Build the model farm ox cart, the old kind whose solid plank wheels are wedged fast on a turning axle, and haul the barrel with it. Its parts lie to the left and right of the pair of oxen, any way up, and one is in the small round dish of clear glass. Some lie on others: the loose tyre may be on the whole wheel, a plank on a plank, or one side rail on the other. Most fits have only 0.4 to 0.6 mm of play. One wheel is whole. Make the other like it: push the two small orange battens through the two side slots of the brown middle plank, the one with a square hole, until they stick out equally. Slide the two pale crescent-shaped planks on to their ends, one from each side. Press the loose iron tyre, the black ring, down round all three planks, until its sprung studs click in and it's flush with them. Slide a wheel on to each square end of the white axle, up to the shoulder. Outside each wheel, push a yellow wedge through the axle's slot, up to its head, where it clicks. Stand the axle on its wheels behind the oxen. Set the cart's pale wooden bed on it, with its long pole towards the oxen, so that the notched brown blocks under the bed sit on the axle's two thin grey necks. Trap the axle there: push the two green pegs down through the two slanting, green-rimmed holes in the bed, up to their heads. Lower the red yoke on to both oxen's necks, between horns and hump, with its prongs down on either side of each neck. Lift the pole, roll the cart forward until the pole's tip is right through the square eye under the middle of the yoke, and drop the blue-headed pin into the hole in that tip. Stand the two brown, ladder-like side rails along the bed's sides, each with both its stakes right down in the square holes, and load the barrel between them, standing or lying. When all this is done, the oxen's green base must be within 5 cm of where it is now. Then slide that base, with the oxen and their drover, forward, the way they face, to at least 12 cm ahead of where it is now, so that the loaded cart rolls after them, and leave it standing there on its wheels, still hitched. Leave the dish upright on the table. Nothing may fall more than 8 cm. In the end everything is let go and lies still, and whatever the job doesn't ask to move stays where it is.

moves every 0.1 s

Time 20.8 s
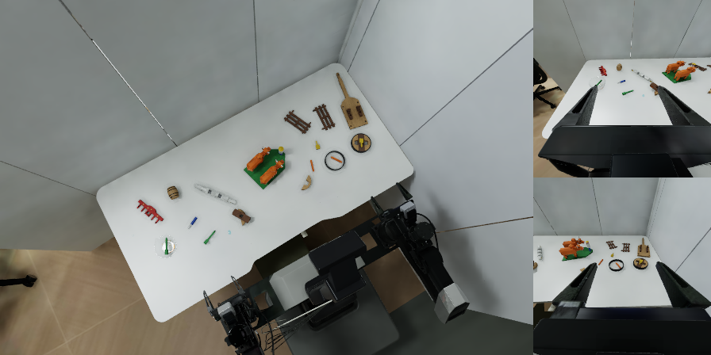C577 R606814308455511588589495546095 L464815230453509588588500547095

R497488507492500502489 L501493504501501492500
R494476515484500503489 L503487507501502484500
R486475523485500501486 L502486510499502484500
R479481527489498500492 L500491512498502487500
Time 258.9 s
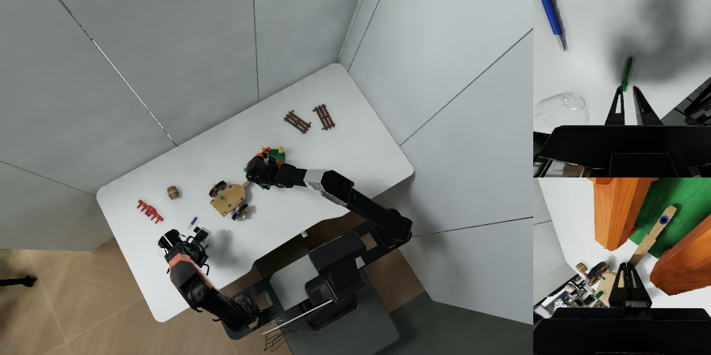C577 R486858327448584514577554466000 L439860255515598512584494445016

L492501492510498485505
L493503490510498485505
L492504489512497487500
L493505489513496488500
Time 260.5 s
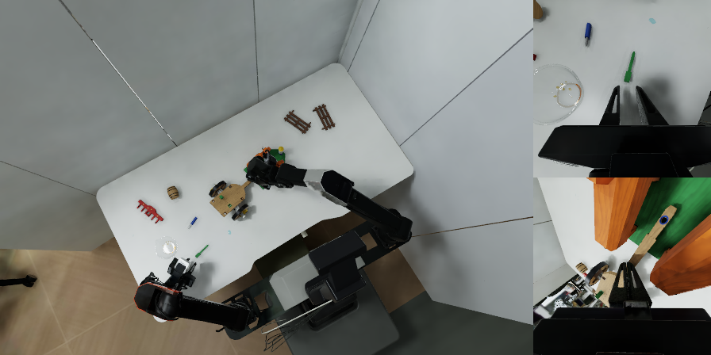C577 R486858327448584514577554466000 L433861248538565566587500450025

hold
hold
L502505505500508500500
L504508509500514500500
L503508509499511499500
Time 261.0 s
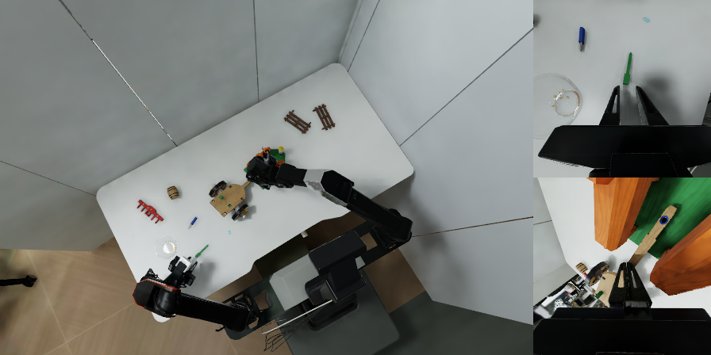C577 R486858327448584514577554466000 L434862249545564562581501441025

L505508507499509498500
L505508506500510499500
L504508506500509499500
L503507505499506499500
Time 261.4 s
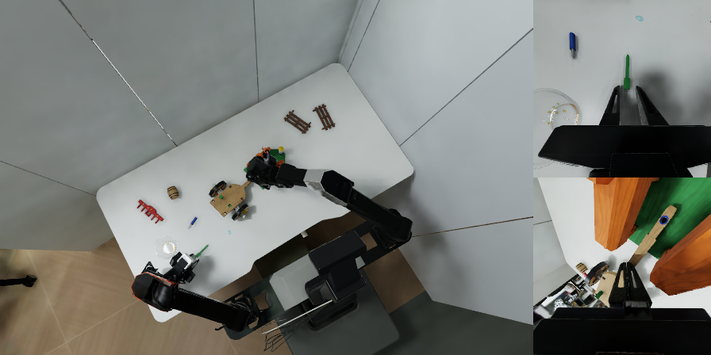C577 R486858327448584514577554466000 L436865252552564557574500433025

L504506504499503499500
L505505504
L505505505
L504504504
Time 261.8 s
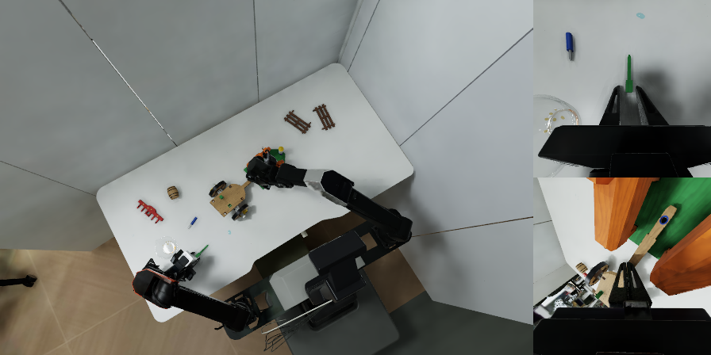C577 R486858327448584514577554466000 L436867253552564556573500431025

L504503502500500499475
L502501501500500499475
L501501501500500500489
L501501500499500500490
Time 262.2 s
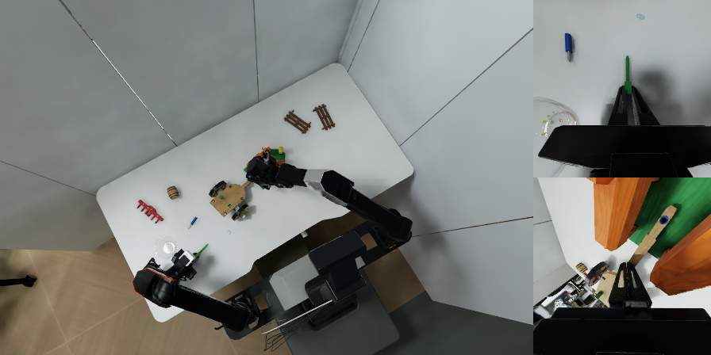C577 R486858327448584514577554466000 L437867254553564556573500432010

L501501500499501500490
L501500500500501500490
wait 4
L499487500
L498474500
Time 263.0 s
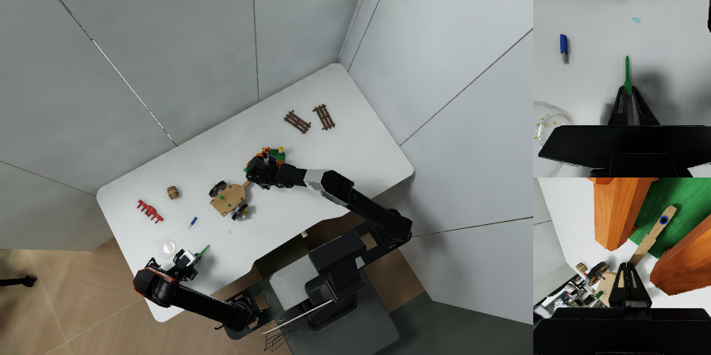C577 R486858327448584514577554466000 L438866253555563555573497431010

L499470506500505506490
L501472510499511511490
L506474514499516513490
L507475515500517513490
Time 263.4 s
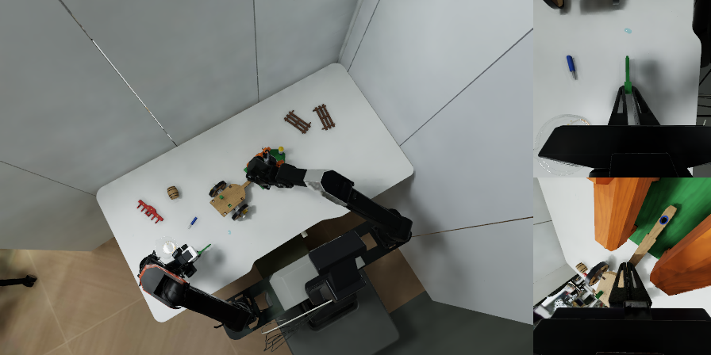C577 R486858327448584514577554466000 L439858255555570545563499423010

L507475515500517513490
L508476515500516513490
L508476516501516513490
L509475516501516513490
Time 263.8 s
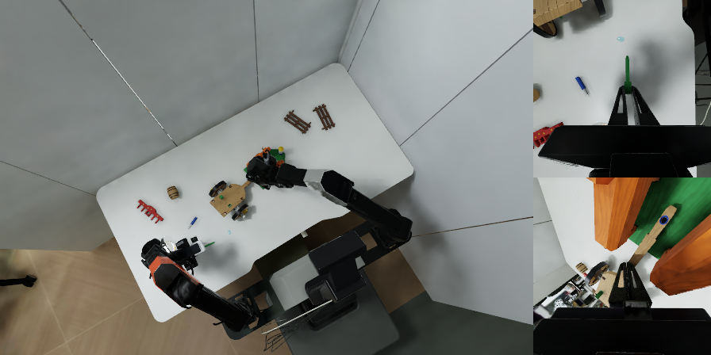C577 R486858327448584514577554466000 L443850260551581529541506409010

L509475516501516513490
L509475516502517513490
L509476516502517513490
L510477516502516513490
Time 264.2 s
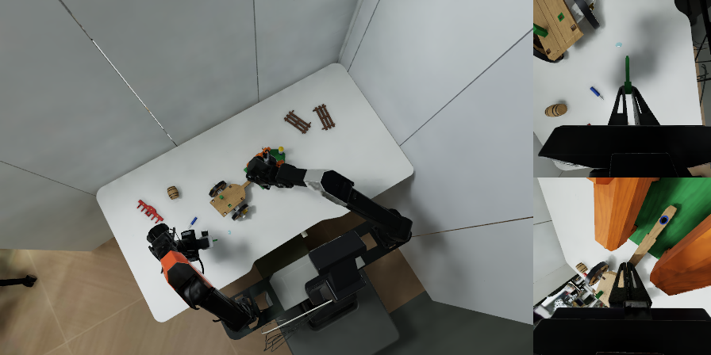C577 R486858327448584514577554466000 L446842264541589517519510402010

L510478516503516513490
L511479516504516513490
L511480516504515513490
L511481516504515513490
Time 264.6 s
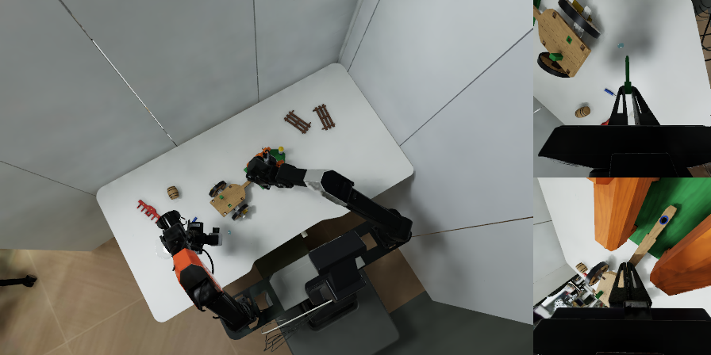C577 R486858327448584514577554466000 L448837269529595511499512401010

L511482517505515513490
L512483517505515513490
L513485517506515513490
L513487518507515514490
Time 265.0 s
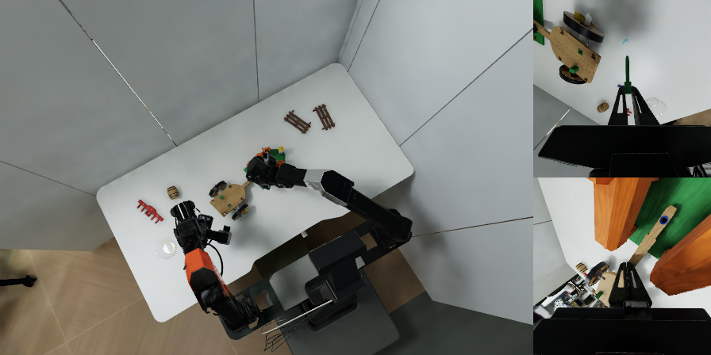C577 R486858327448584514577554466000 L452832275511599511473513405011

L513489517507514514490
L514490516507513513490
L515493516507513513490
L515494517507513513490
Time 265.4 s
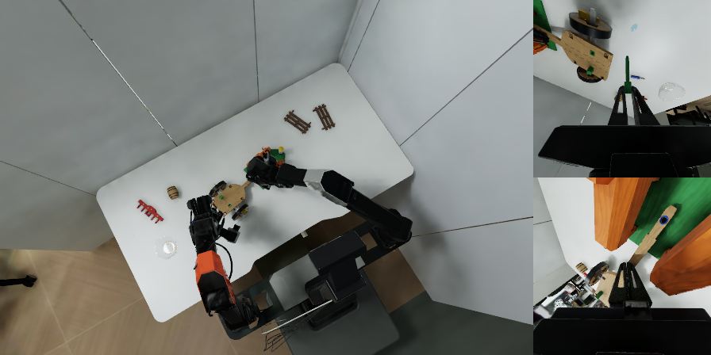C577 R486858327448584514577554466000 L455830282493598519455513412011

L516496517508512513490
L516498517509512514490
L517501517509511514490
L517502517510510513490
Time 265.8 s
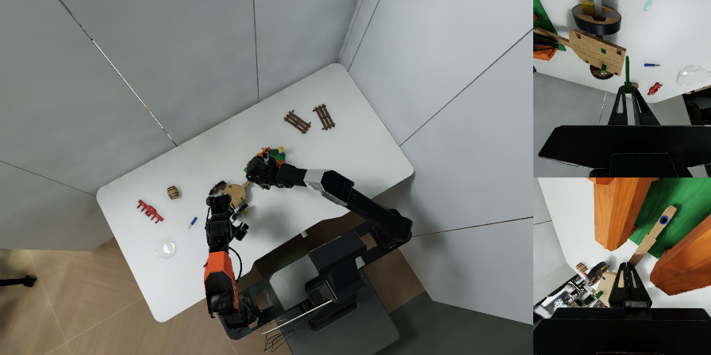C577 R486858327448584514577554466000 L460830290476592531440511421011

L517503518510510513490
L516503516509508512490
L513502511506505507490
L511503508506504506490
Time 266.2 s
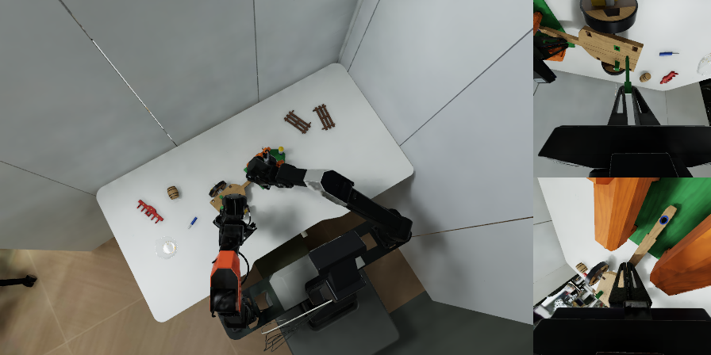C577 R486858327448584514577554466000 L464831295465583544432510427011

L508502509506504507490
L509504507505503506490
L507503507505502504490
L505506504502502502490
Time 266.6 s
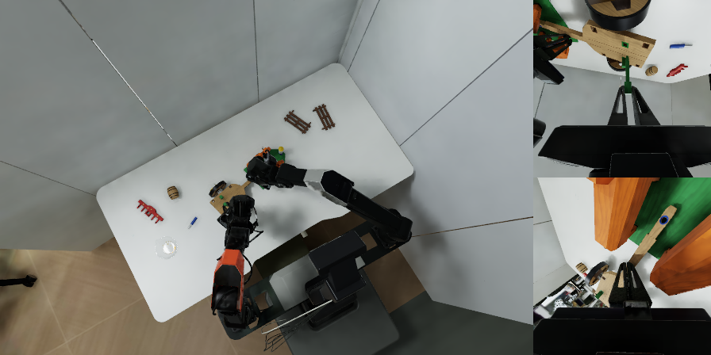C577 R486858327448584514577554466000 L466831298460577551429509430011

L503507502
L502508501
L502507501
L501504501
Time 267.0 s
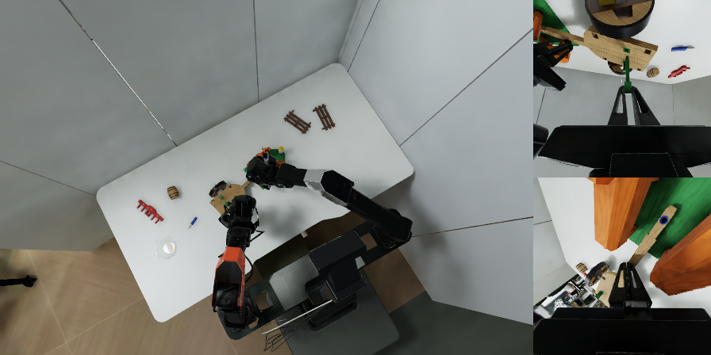C577 R486858327448584514577554466000 L467834299460577551428508431011

L501502501
hold
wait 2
L500502501501499499490
L500504500
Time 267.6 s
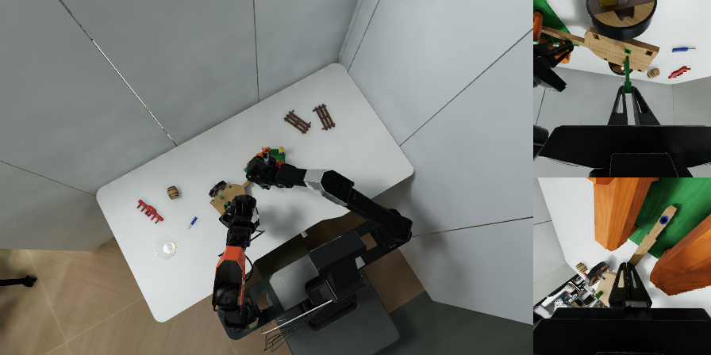C577 R486858327448584514577554466000 L467835299460576551429509431011

L500506500
L500507500
L500506500
L500506499
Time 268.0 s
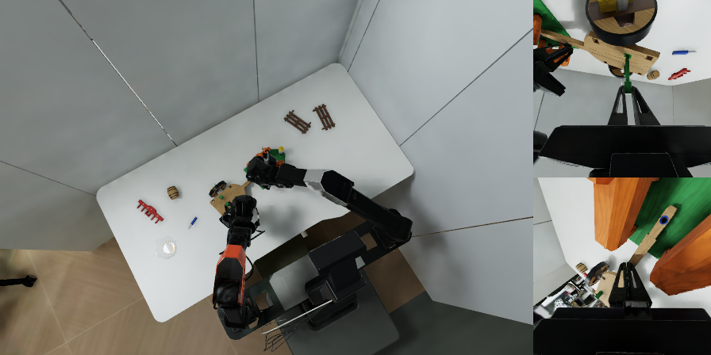C577 R486858327448584514577554466000 L467837299460576551429509431011

L500506500501500499490
L500506500
L500507500
L501508500
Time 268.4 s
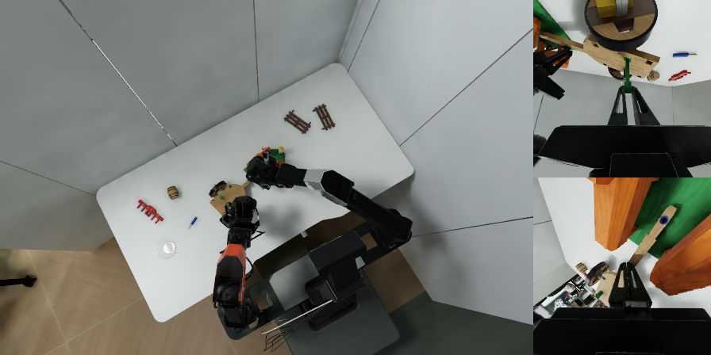C577 R486858327447584514577554466000 L467839299460576552429510431011

L501509500
L501509501
L501508501
L501507500
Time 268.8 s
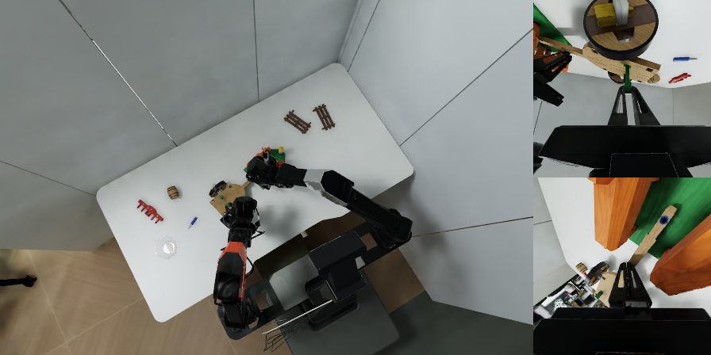C577 R486858327447584514577554466000 L468842299460576552429510431011

L500508500
L501508500
L501508500
L500508501
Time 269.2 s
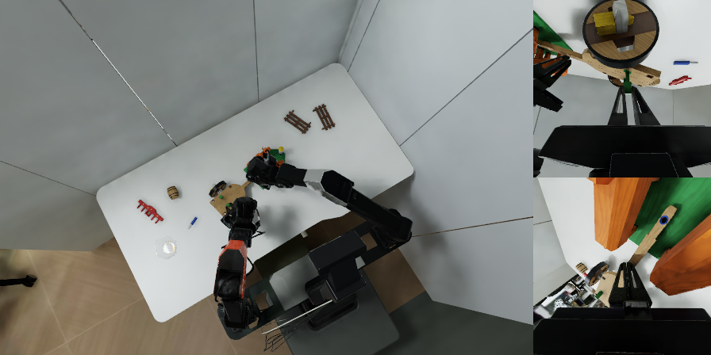C577 R486858327447584514577554466000 L468844299460576552429510431011

L500508501
L501508501
L501508500
L500508500
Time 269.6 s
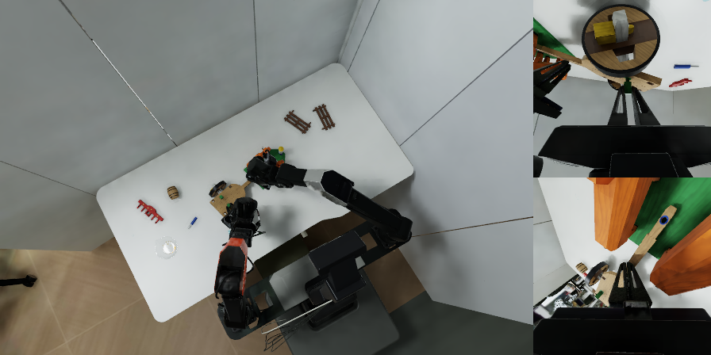C577 R486858327447584514577554466000 L468847300460576552429510431011

L500508500
L500505500
L500503500
L500502500
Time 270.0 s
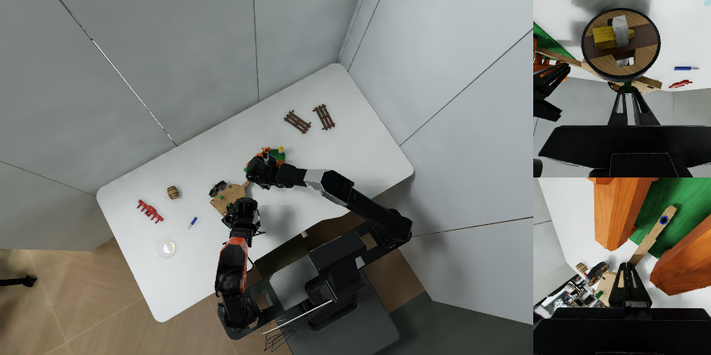C577 R486858327447584514577554466000 L468848300460576552429510431011

L500502500
L500502500
L500502500
L501502500
L501502500
R500495498 L500501500
R499489498 L500500500
R499479498 L500500500500500500514
R497469499 L500500500500500500508
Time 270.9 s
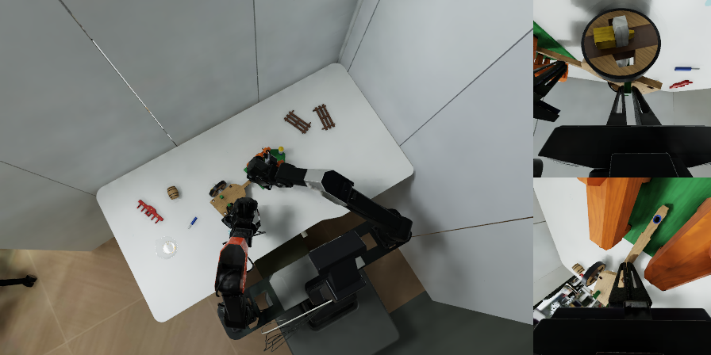C577 R488858326452587512580549465000 L468848300461576552429510431016

R493471500501500504500 L503486497500500500505
R491477502502500505500 L506471494
R493482502502500505500 L500467494503496497500
R494483502502500505500 L492468498508491495500
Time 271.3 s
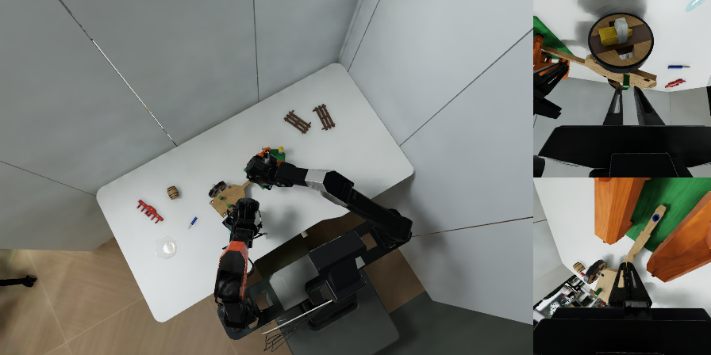C577 R488856326452587512580549465000 L469844297461578549430509429019

R494484502501500504500 L486481498508487493500
R494484502501500504500 L484491498507484492500
R495487502501500503500 L482497499507484492500
R497492501 L481500499507484492500
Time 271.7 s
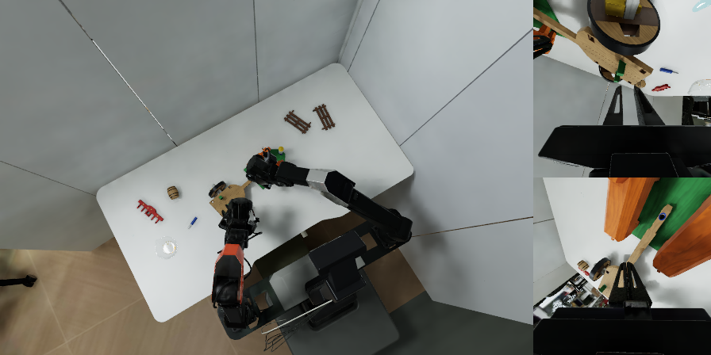C577 R487853327449585513578552466000 L464841296460578548451526417019

R498496500 L480501498508483492505
L480501498507484492505
L480503498506484492505
L479503498507483493500
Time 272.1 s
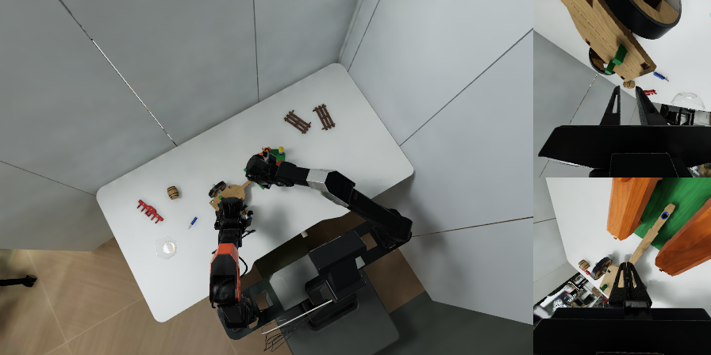C577 R487852327449585513578552466000 L458842296459578547472539412024

L480503499507483493500
L480503498507484492500
L480503499507484493500
L479502499508483493500
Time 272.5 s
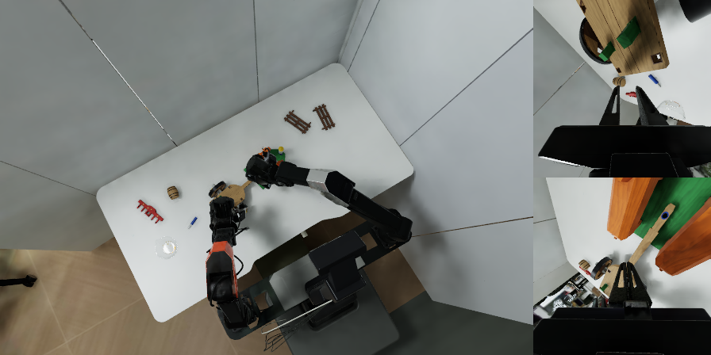C577 R487852327449585513578552466000 L450844296457578546501551414025

L480503499507483493505
L480502498507483493505
L481503498507485493500
L483501499506488495500
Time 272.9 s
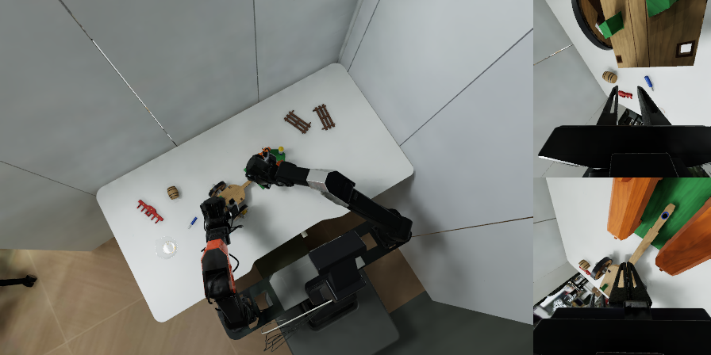C577 R487852327449585513578552466000 L444846295456579543523556421029

L486500499505490496500
L492499500503494498500
L492499500503495499500
L492499500504494498500
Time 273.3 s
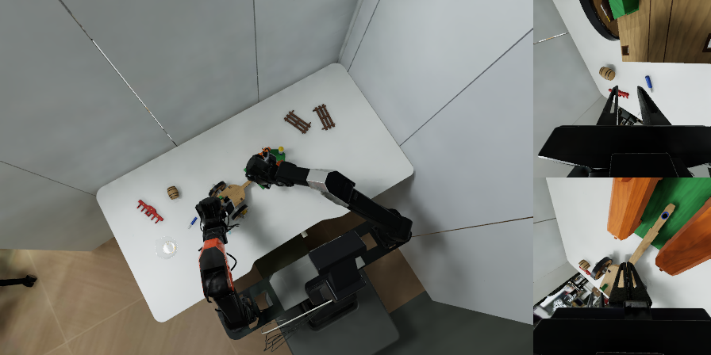C577 R487852327449585513578552466000 L441847295455579543533559426029

L491499499504493497500
L491499499503493497500
L491499500503493498500
L494498500502496499500
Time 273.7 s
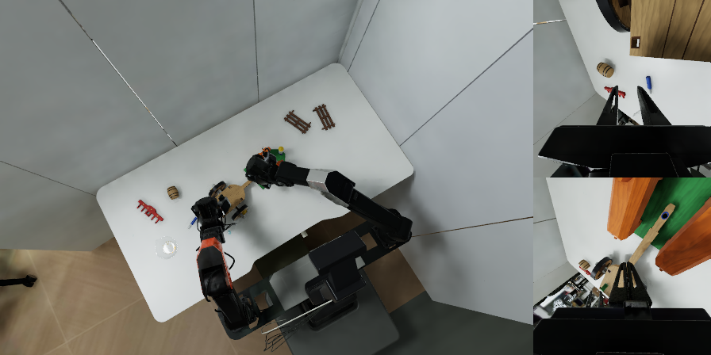C577 R487852327449585513578552466000 L438848295455579542543561433029

L497498500
L498497500
L498497500
L498497500
L499497500
L499497500
L499497500
L499498500
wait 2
L493502500504493497505
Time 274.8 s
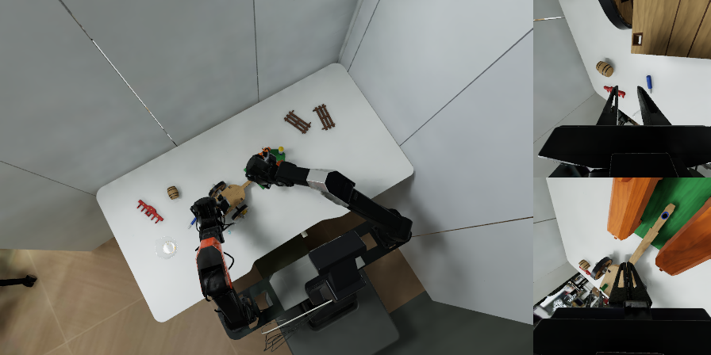C577 R487852327449585513578552466000 L437848295455579542546561435031

L487504500507487494505
L482505499508485493505
L481507498507484492500
L480508498507484492500
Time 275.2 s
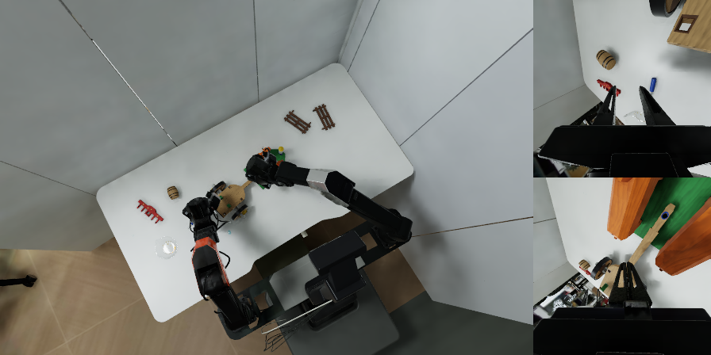C577 R487852327449585513578552466000 L432848295454578542562562452036

L481508498507484493500
L481509498507484493500
L481509499508485493500
L481508498508485493505
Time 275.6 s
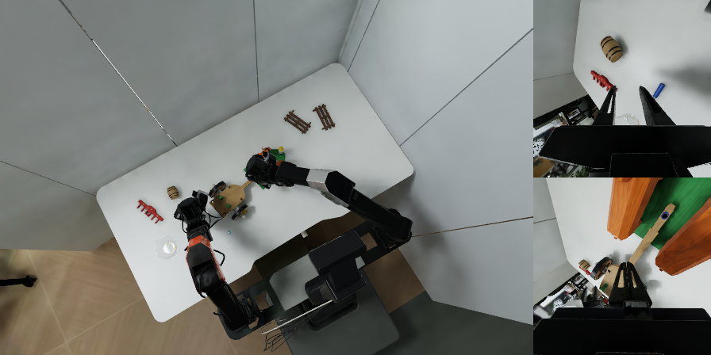C577 R487852327449585513578552466000 L424850295453578541578559478037

L481509497508484492505
L481509498508484492500
L480509498508485493500
L480509498508485493500
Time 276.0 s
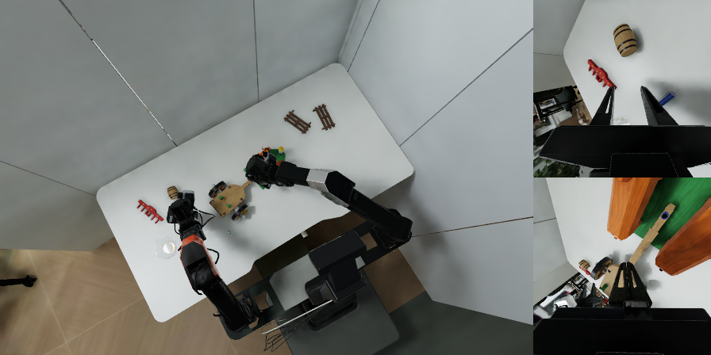C577 R487852327449585513578552466000 L417852294452578541586551504041

L480509498508484493500
L481509498508484493506
L481509498508485492506
L481509498508485492505
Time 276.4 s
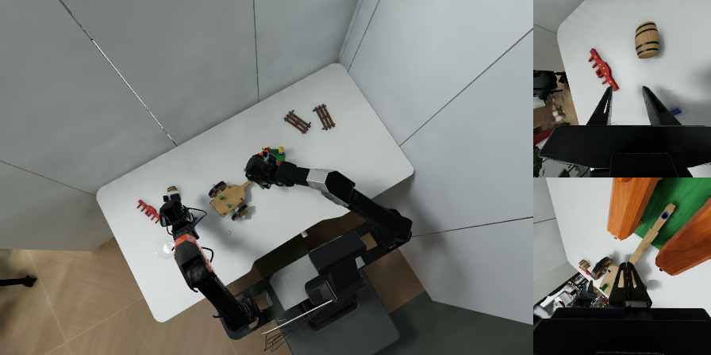C577 R487852327449585513578552466000 L410854294451577540587539530046

L480509498508485493500
L481510498508485493500
L481510497508485493500
L480510498509485493500
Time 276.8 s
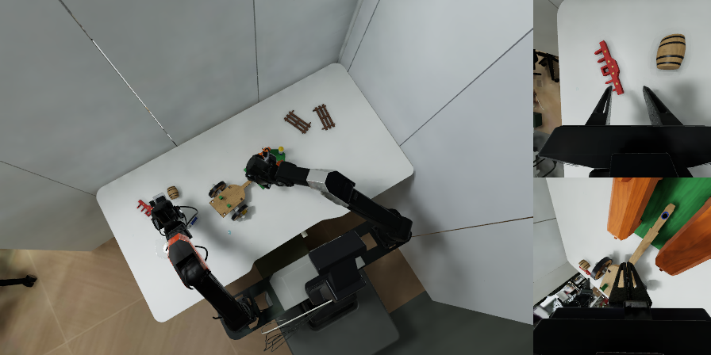C577 R487852327449585513578552466000 L402856294450577540581525553048

L480510498509485492500
L481510498508486493505
L484509497506489494505
L488508497505491495500
